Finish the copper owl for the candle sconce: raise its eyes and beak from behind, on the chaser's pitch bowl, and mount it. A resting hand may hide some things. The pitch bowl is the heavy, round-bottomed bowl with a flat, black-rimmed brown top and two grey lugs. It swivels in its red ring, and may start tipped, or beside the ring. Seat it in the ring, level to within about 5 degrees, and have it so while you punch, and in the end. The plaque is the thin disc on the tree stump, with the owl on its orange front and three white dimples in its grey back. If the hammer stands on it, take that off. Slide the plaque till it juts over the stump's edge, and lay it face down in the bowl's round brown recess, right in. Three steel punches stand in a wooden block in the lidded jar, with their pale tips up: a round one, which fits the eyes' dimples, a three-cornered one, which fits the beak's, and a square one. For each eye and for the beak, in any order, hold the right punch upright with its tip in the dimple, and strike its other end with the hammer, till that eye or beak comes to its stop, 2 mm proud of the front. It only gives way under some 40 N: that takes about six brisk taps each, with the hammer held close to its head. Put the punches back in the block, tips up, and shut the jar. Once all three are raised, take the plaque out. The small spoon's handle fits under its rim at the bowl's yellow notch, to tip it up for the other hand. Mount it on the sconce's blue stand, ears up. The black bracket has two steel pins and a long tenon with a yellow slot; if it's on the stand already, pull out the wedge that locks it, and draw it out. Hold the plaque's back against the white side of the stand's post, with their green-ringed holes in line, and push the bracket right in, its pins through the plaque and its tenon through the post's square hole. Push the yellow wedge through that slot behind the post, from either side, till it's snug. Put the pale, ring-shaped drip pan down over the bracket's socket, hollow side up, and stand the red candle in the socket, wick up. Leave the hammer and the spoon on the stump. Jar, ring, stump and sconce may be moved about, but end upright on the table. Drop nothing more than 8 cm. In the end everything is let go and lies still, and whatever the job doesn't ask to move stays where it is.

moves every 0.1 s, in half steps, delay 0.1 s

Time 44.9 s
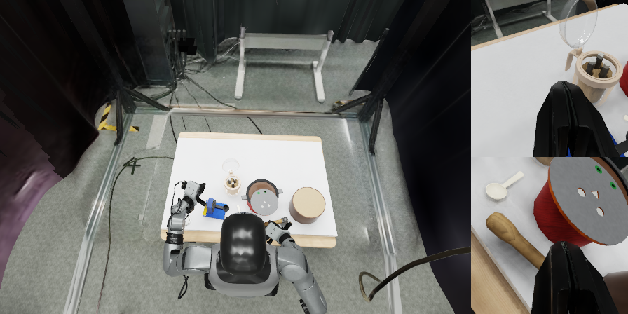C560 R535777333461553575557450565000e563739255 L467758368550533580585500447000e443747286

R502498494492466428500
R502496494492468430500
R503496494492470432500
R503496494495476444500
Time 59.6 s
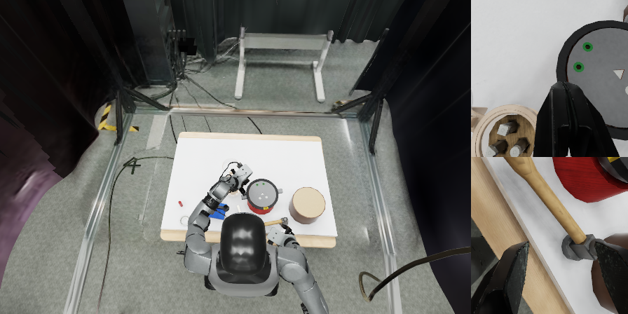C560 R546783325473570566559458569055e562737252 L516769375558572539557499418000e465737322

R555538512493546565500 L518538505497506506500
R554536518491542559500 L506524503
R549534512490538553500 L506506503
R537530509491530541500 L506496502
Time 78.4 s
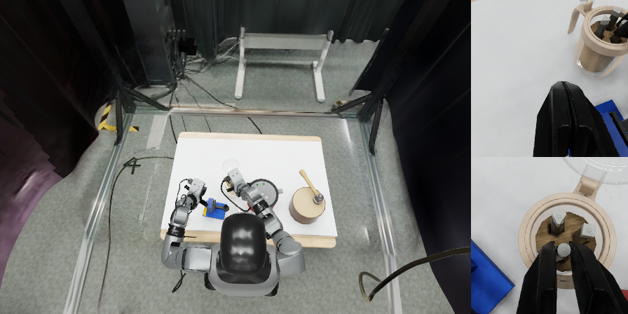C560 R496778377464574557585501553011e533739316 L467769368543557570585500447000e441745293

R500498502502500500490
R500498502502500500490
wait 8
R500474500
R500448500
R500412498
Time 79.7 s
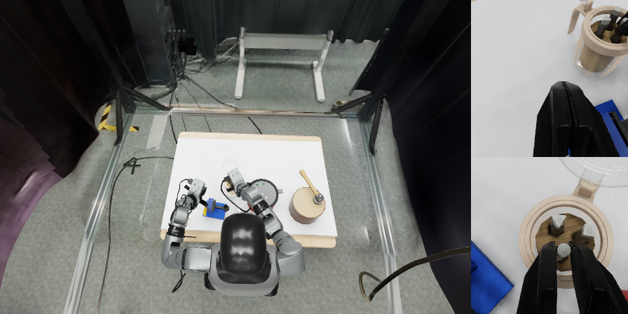C560 R496776377464573558585499553011e533738316 L467769368543557570585500447000e441745293

R500390498
R502380496
R499380492
R499428490494498500490
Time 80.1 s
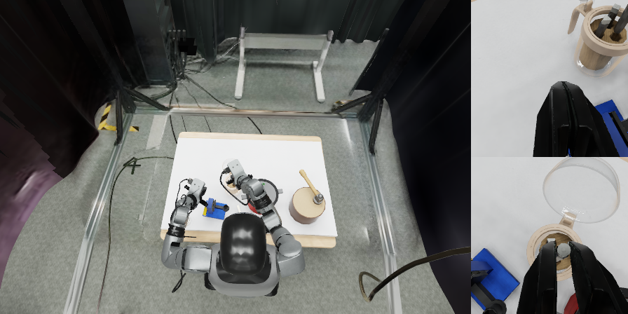C560 R496756378465572560585498552011e532733320 L467769368543557570585500447000e441745293

R503476490492498501490
R507504487518490495490
R511502485545478488490
R506494481565468485490
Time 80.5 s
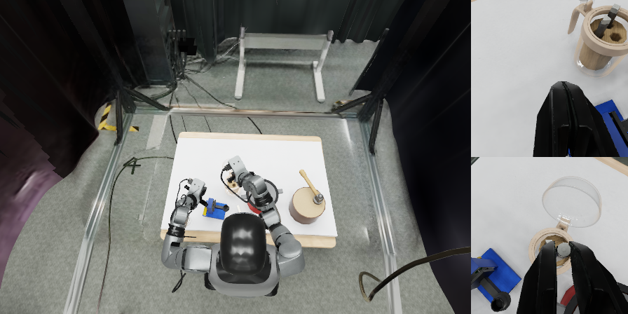C560 R499751377466570563585494553011e533732321 L467769368543557570585500447000e441745293

R490482477573462484490
R484480475573462484490 L524484498486508477511
R488482477573464484490 L548466498470516456511
R494484478573464486490 L564454497459520441519
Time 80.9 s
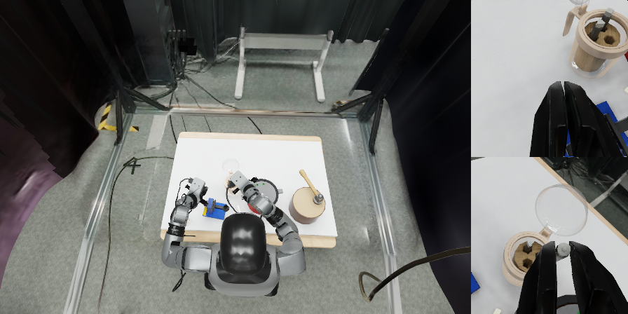C560 R501752374459546579571461559011e549741313 L470768368549557566583493445006e442744295

R498486480573466486490 L566456493453522438512
R494484478573464488490 L565460489451522438517
R500488480573468486490 L565456489453524438512
R508492481573470484490 L561460489457522441507
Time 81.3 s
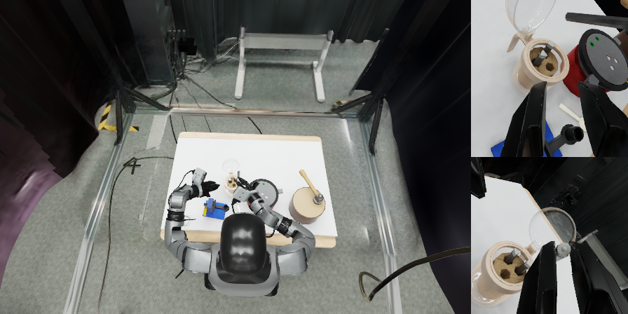C560 R501750370445515582554432549011e561741306 L481759368576548545565451442028e444740306

R508494481571468484490 L557464489460520447500
R515498483567472482490 L561460491457522443500
R517502485565474483490 L568452492453526438500
R521502482569478480490 L556462495460522447500
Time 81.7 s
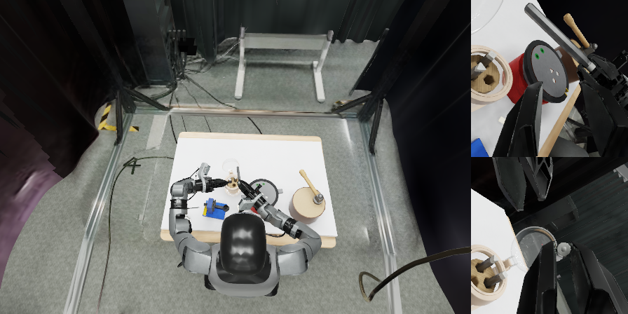C560 R502749367430487570540412524011e565739305 L492751367593526524535420451032e448736315

R525506482570480476490 L542476495467516461500
R525508482566488470490 L534488497482508479500
R525510484559496467490 L534492501491504489500
R523506490546502474490 L522492502
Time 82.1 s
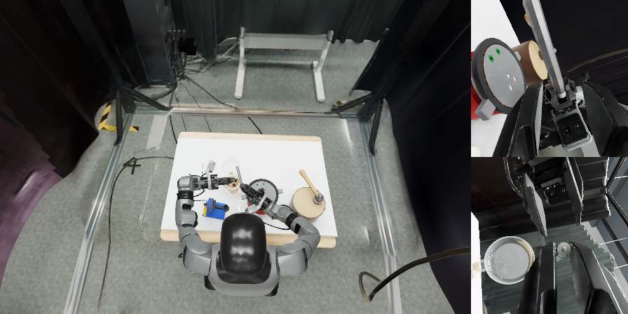C560 R504750361417473549524404487011e564737308 L501748366599508512512407465032e453732321

R522502500537506481490 L510488503
R520500502529506486490 L504488504
R520498504527506486490 L504488504
R517498509519506490490 L504488502
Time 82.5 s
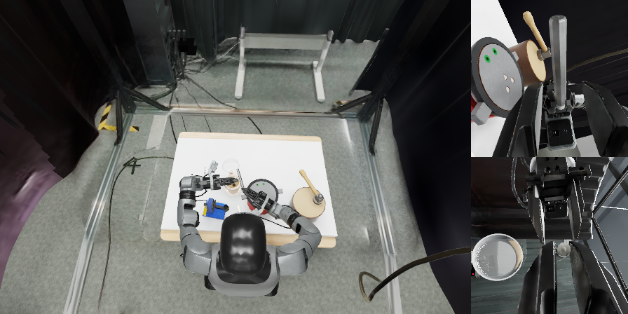C560 R506750359415472544516406471011e565737308 L502748366599508513512407465032e454732322

R513496511510508495490 L504488502
R513496513504508498490 L504488502
R511496513504508500490 L504490502
R511496513504508500490 L504490502
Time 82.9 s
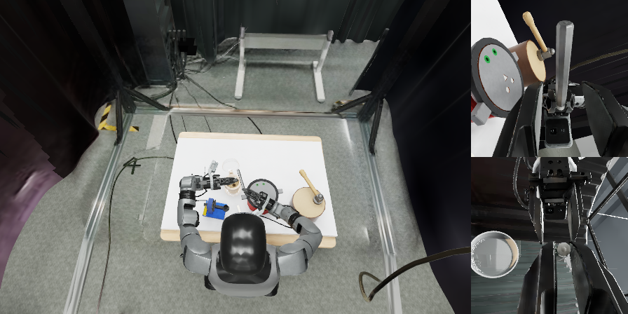C560 R506750358414473542513407467011e565736308 L502748366599508513512407465032e454732322

R511496513502508500490 L504490502
R513498515502508500490 L504490502
R513498513502506500490 L504490502
R513496513502508500490 L504490502
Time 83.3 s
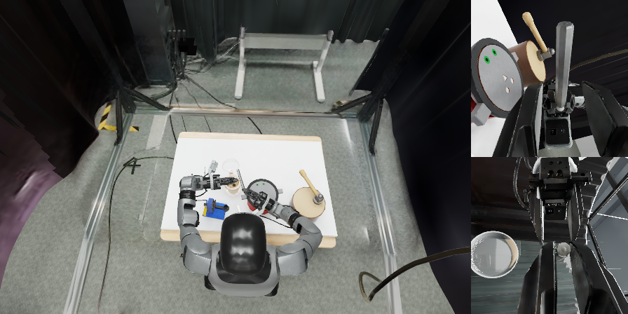C560 R506750358414473542513407466011e565736308 L502747367599507513511407465032e454732322

R513496513502506500490 L502494500
R511496513502508500490
R511496513502508500490
R511496513502508500490
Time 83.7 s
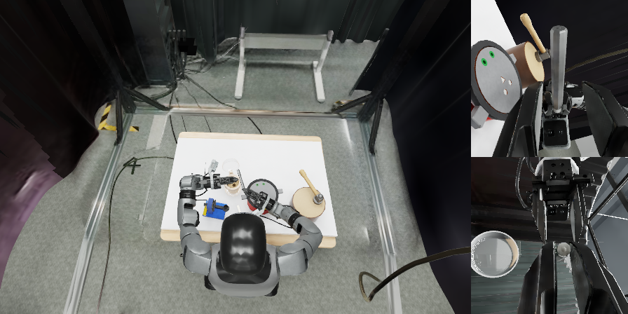C560 R506750358414473542513407466011e565736308 L502746367599507513511407464032e455732322

R511496513502506502490
R513496515502508502490
R513496515502508500490
R513496515502508500490
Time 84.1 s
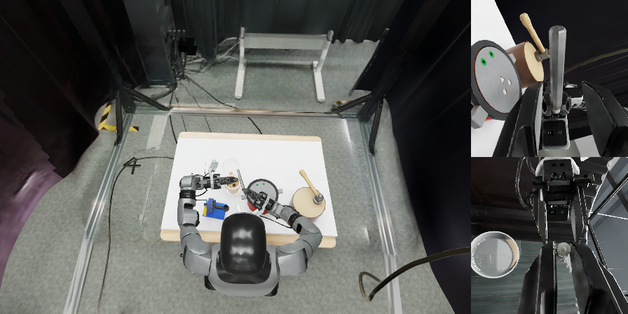C560 R506750358414473542513407467011e565737308 L502746367599507512511407465032e455732322

R513496515502508500490
R513496515502508502490
R513496513502508502490
R513496515502508502490
R513496515502508500490
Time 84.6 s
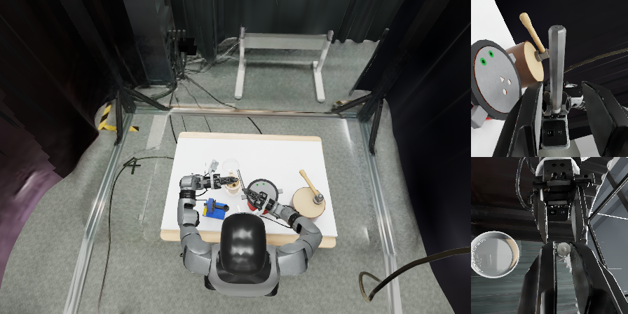C560 R506750358414473542513407467011e565736308 L502746367599507512511407464032e455732322

R513496515502508500490
R513496515502508500490
R513494513504506500490
R513494513502506500490
R511496513502506502490
R509494511502506502490
R509494511502506502490
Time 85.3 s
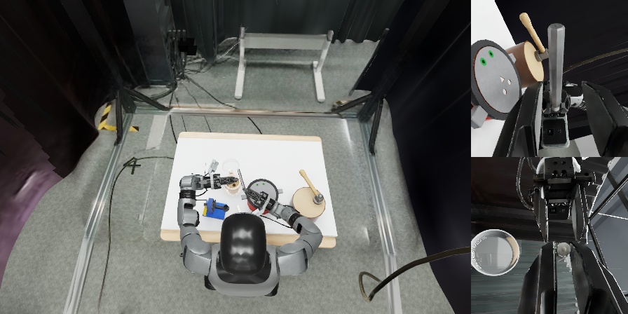C560 R507751359414473543512407466011e565736308 L502746367599507512511407464032e455732322

R509494511502506500490
R509496511502506500490
R509494509
R509494509 L508504499498498500500
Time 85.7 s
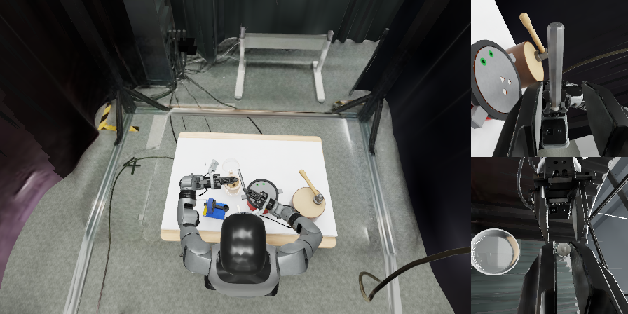C560 R507751359414473543512407466011e565736308 L502746367599507512511407464032e455732322

R509494509 L516508499
R509496511 L518510499496496498500
R509496511 L516512499496496498500
R509496511 L510508497
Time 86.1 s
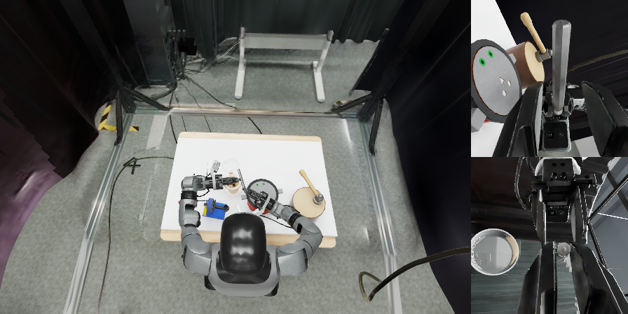C560 R507750359414473543512407466011e565736308 L505747366599507513511407465032e456733322

R509496511 L510506499
R509496511 L514504501
R509496509 L516504501
R507496509 L510504503
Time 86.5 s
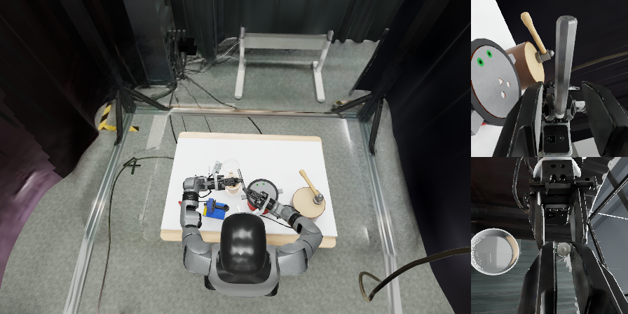C560 R507750359414473543512407466011e565736308 L507748366599507514511406466032e457735321

R507496509 L506502502
R509496509 L502502502498498500468
R507496509 L502500500498498500468
R507496509 L502500500498500498482
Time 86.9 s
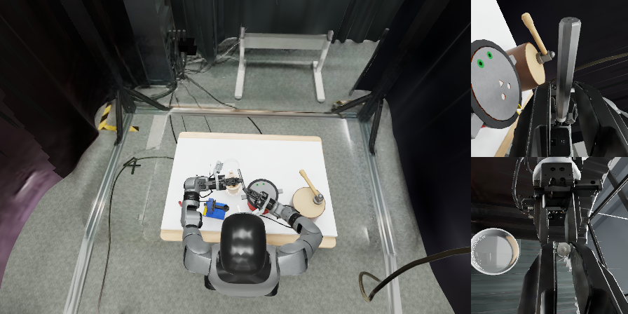C560 R507750359414473543512407466011e565736308 L507748367599507514512406467012e457735321

R507496509 L502502500500500498489
R507496509 L502504500500500498489
R509496509 L502502498500500500489
R509496509
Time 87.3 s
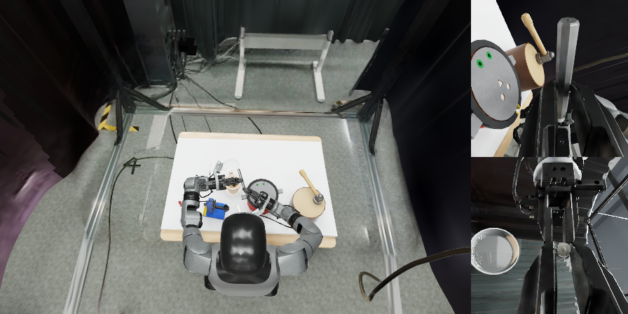C560 R507750359414473543512407466011e565736308 L507748367599507514511406467012e457735321

R507496509
R507496509
R507496509
R507496509
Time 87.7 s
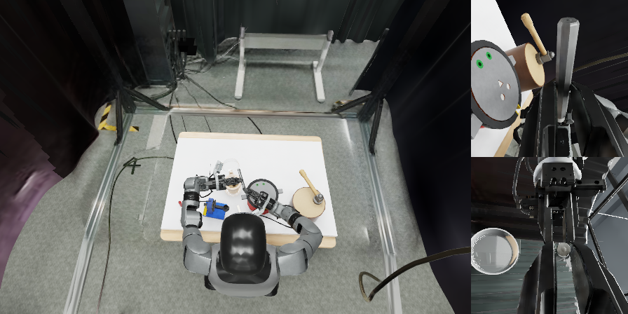C560 R507750359414473543512407466012e565736308 L507748367599507514512406467012e457735321

R509496509
R507496509
R507496509
R507496509
R507496509
R507494509
R507494509
R507494509
R507494509
R507494509
R507494509
R507494509
R507494509
R507494509
R507496507502504502514
R505496508502504502514
R504498506502502500511
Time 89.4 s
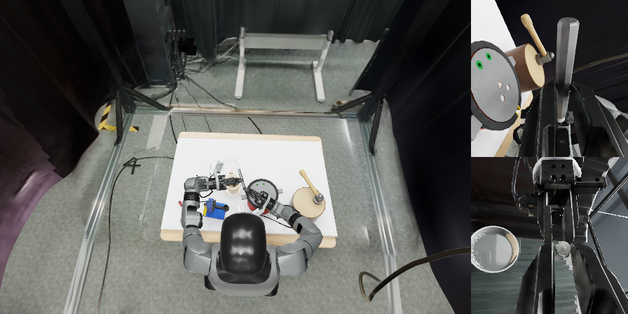C560 R508750360415472545512407465018e565736308 L508748366599507514511406467012e457735321

R496506494 L498498504
R522510480496496498500 L498496504
R547514466494498498500 L498496504
R579514463466502503534 L500496504
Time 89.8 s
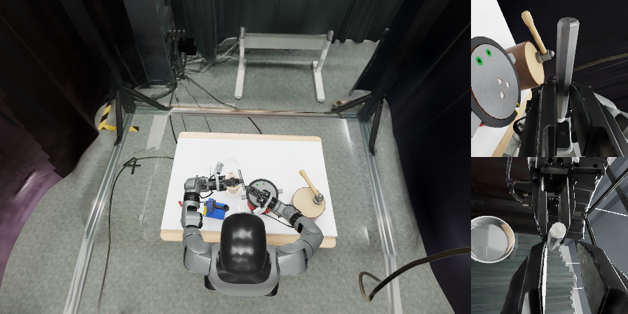C560 R511749360416472546511408463024e567735307 L508749366599507514511406468012e457735321

R592510468439508509534 L498496504
R584504475429514520521 L522484498527494512490
R573500480436516525505 L546472494550490524490
R571500482438522531500 L559452491571486528490
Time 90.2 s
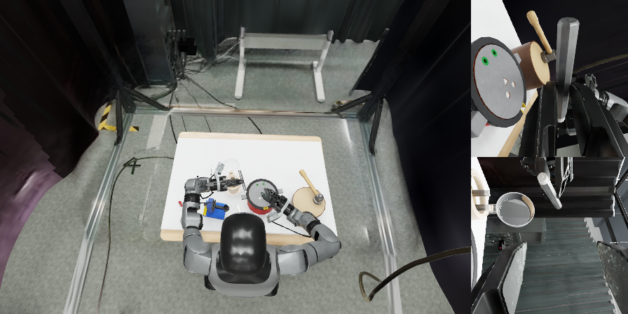C560 R530751356423486562515401496057e579728297 L512749364598512516518411459012e459738319

R579502483434526531500 L560446495577484532490
R583502483433528534500 L558450495575484532490
R583504483433528534500 L556456497573484534490
R581506481433530536500 L556476495569486532490
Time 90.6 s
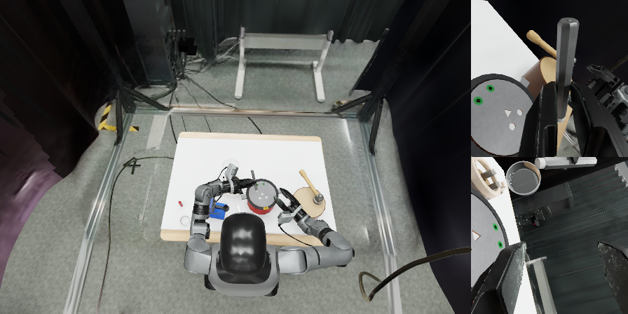C560 R546751355438501578533410528057e584719290 L522742363593521531538441429012e465745313

R585506481433532534500 L556490493565486531490
R585508481433532534500 L554536494562486527490
R587510479431532534500 L555568491562488525490
R589510479431532536500 L548584494554490522490
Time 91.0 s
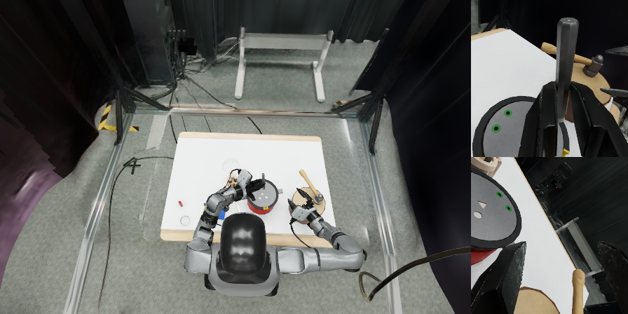C560 R560751353451521584552429548057e587709286 L530746362586524545550472418012e468748309

R591510478433534534500 L540580497546494518490
R589512479435534533500 L528562496531498511490
R588516477436534531500 L520550496521498506490
R592534476438538531500 L512536499512498503490
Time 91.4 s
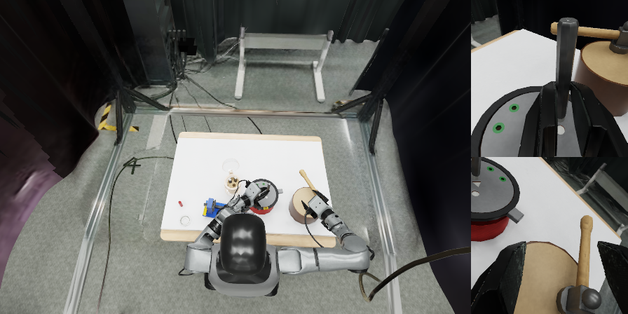C560 R576752350460548579575467558057e586700285 L535762361582522553555497416012e468752302

R599550480440542529500 L508532499508500499490
R585566483450540522500 L504518498
R571578482461536517500 L504506498
R551566486475526508500 L506496496
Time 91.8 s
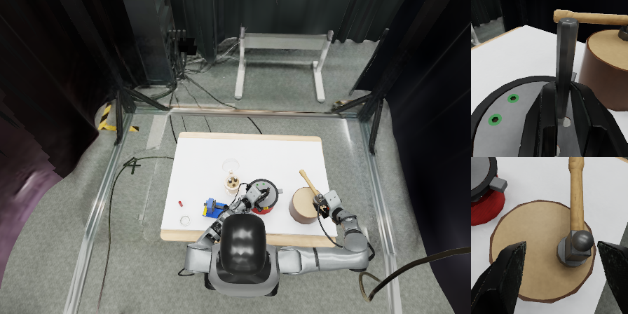C560 R587761349467562571588494546057e586701285 L535766362581522554556499417012e469752301

R536552493484518503500 L506496498
R522534502492508497500 L506494498
R514528505496504494500 L506494498
R514518499495502492500 L506494498
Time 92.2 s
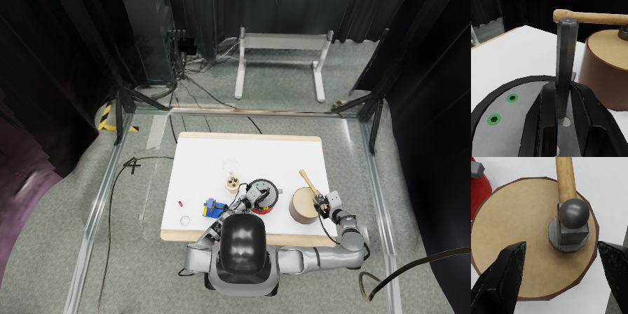C560 R590769351470566569593502538057e587708288 L535766362581522554556499417012e469752301

R513512493496500494500 L506494498
R513504491498500494500 L504494498
R513504491 L504494498
R511504489 L504494498
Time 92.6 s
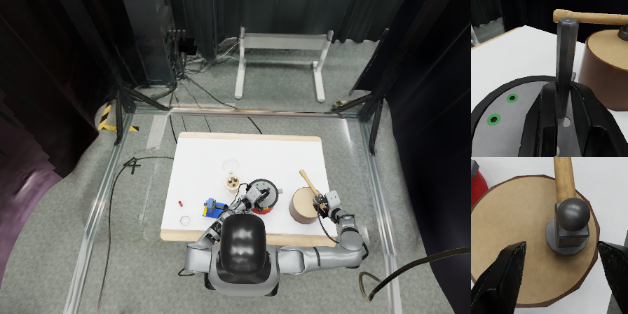C560 R590770351471567569593502537057e587709288 L535766362581521554556499417012e469752301

R509504489 L504494498
R511504489 L504494498
R509502489 L504494498
R509502489 L504496498
R509504489 L502496498
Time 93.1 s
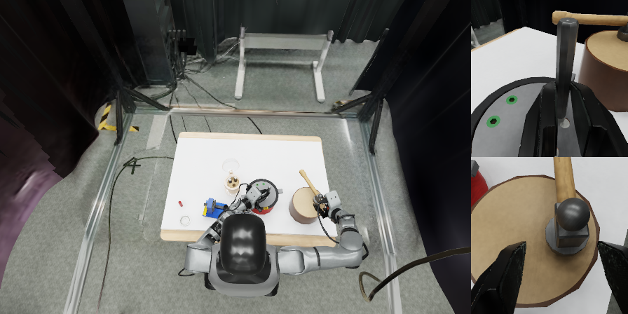C560 R590770351471567569593502537058e587709288 L536766362582521554555499417012e469752301

R511504491
R511504491
R511504489
R511504489
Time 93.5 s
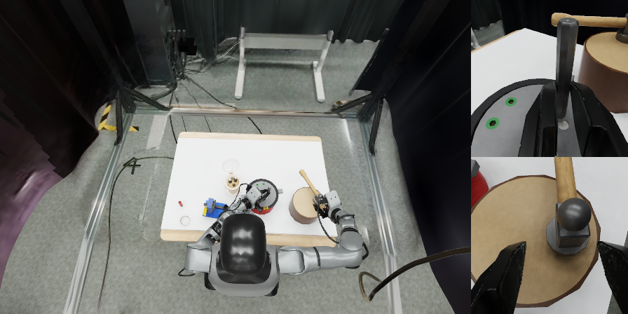C560 R590770351471567569593502537058e587709288 L536765362582520554555499417012e469752301

R511504489
R511504491
R511504491
R509502493
R507502493
R507502493
R507502493
R507502493
R507502493
R507502493
R507502493
R506512503498496496500 L502502498
R507518511498492496500 L502504496
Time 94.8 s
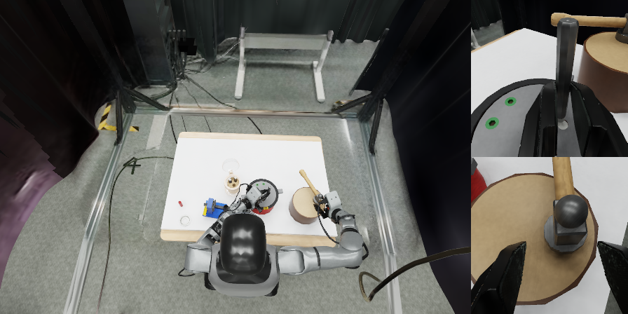C560 R591770351472567569593501537058e587710289 L536766361582520554555499417012e469752301

R507524513498492496500 L504504496500500502490
R512518503498494494500 L502502498
R510516501498498494500
R508512501
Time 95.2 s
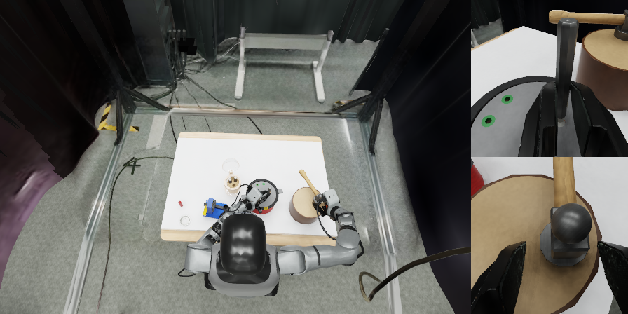C560 R591773354469567568591500541058e586714291 L536766361582521553555500416012e469753301

R504514504
R506514500
R506510498 L500502500
R507506493 L500506500
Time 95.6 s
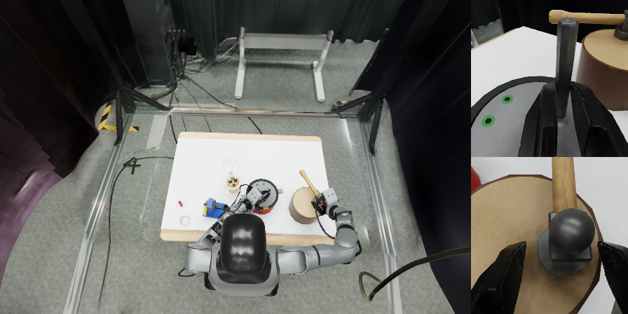C560 R590775356469567568591500541058e585716292 L536766361582521554555500416012e469753301

R507504493498498496460 L500510500
R507504493498498496460 L500512500
R507504493498500496460 L500510500
R505504494498500498461 L500510498
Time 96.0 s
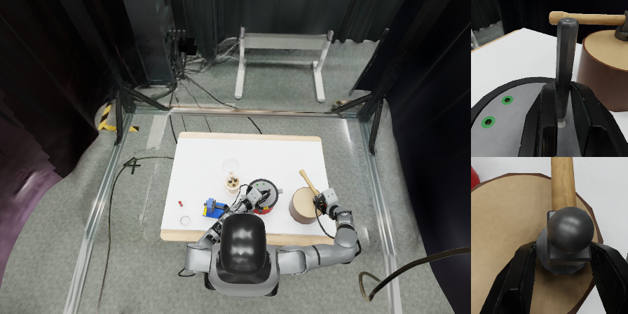C560 R590775356469567568591500542040e585716293 L537766361582519554555500416012e469753300

R505504494498500498461 L498510498
R505504494498498498461 L498510498
R505504494 L498510498
R507504493 L498510498
R505504494 L498512498
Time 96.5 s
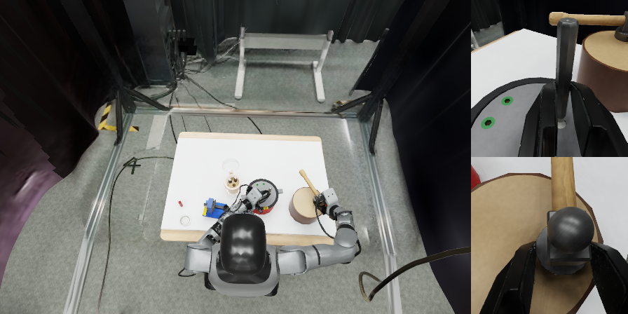C560 R590775356469567568591500542040e585716293 L537766361582519554555500416012e469753300

R505504494 L498510498
R505504494 L498510498
R505504494 L498510498
R505504494 L498510498
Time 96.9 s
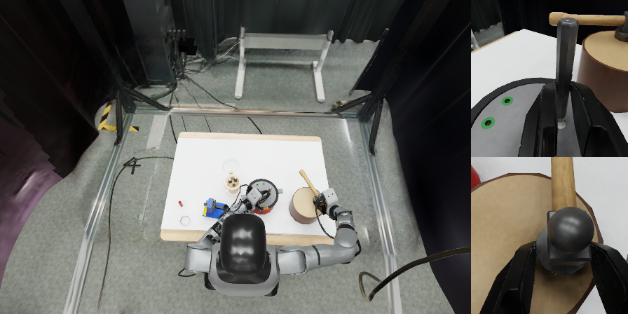C560 R590775356469567568591500542040e585716293 L537766361582519554555500416012e469753300

R505504494 L498510498
R505504494 L498510498
R505504494 L498510498
R505504494 L498510498
R505504494 L498508500
R505504494 L498508500
R505504494 L498508500
R505504494 L498508498
R505504494 L498508498
R505504494 L498508500
R506504496 L498508500
R504504496 L498508498
R504504496 L498508498
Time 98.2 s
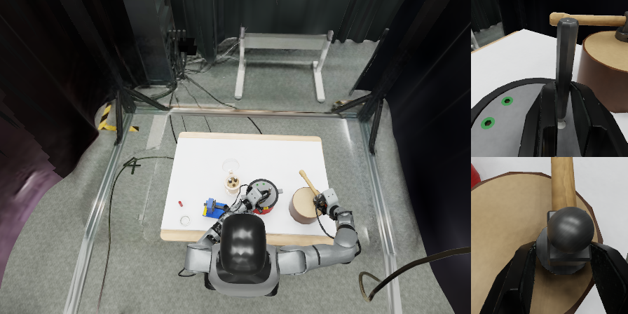C560 R590775356469567567591500543040e585716293 L537766361582519554555500416012e469753300

R502504496 L498508500
R502504496 L498508500
R502504496 L498508500
R502502496 L498508498
R502504496 L498508498
R502472496 L494508498
R502444496 L490506497
R496430502 L488506495
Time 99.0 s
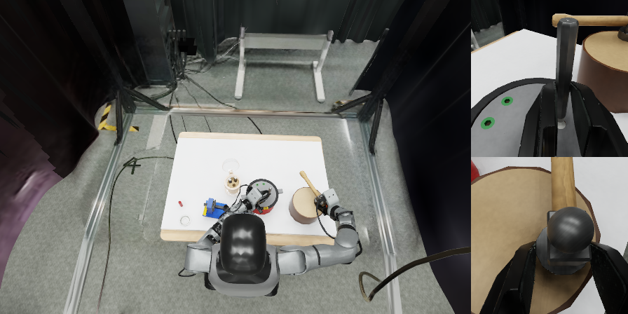C560 R592774353470570565591499542040e585714292 L537766361582519554555500416012e469753300

R466420521508494505490 L489506493
R453418520508490503490 L491506489
R453432518506490503490 L493506491
R440444521508486505490 L498504494
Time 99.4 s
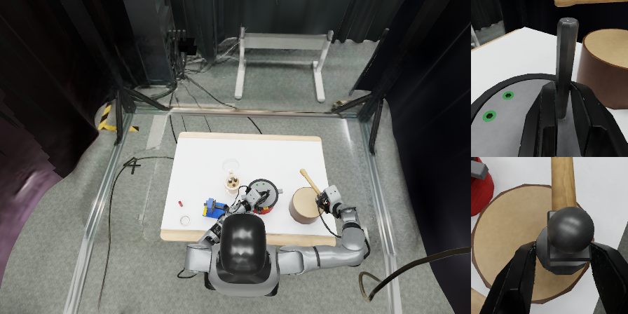C560 R589764353469571563589499545040e586705289 L535767360581520555556500417012e468753299

R425456520506482505490 L502504498
R413456519506478503490 L506504498
R429460518508482501490 L506504500
R429462516508482501490 L504504502
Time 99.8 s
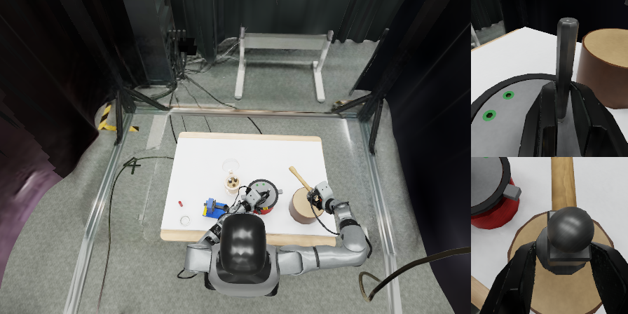C560 R577758354462570560585501553040e586701288 L535767360581520555556500417012e468753299

R425460516508482501490 L502504504
R411454517508476501490 L502504506
R429460516506480502490 L502504504
R431462514506482502490 L498504504
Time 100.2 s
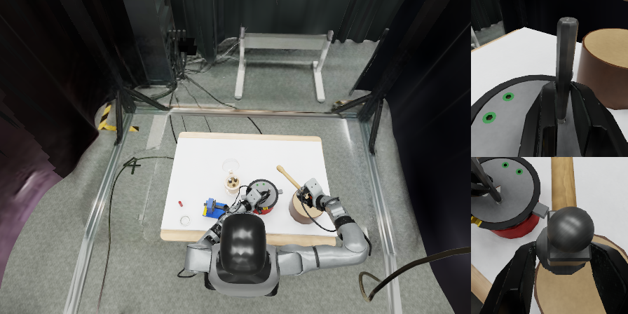C560 R566754355456570556579501561040e586700289 L536767360582520554555501417012e469753300

R423462514506480502490 L494504504
R415458513508478501490 L492504505
R415458513508478503490 L492504505
R421460513506480502490 L490504503
